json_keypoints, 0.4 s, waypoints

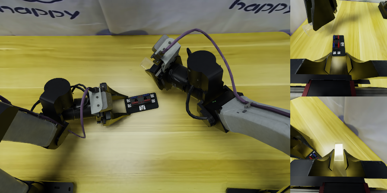R 367 3 63, 56 75 -36, 81 -59 2, 32. L 258 81 18, 20 -95 -24, -98 -21 0, 50. Camera 143 11 629, 23 2 -97, 3 -100 -1
{"right": {"points": [300.5, -86.6, 106.3, 346.2, 18.7, 62.6, 388.1, -11.8, 63.7]}, "left": {"points": [233.6, 194.9, 46.3, 223.7, 73.7, 17.6, 292.0, 88.3, 17.5]}}

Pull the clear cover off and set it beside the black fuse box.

{"right": {"points": [300.4, -85.1, 92.8, 354.8, 15.7, 52.2, 385.6, -8.2, 52.7]}, "left": {"points": [232.1, 195.9, 45.7, 232.3, 76.6, 15.6, 285.6, 89.2, 15.7]}}
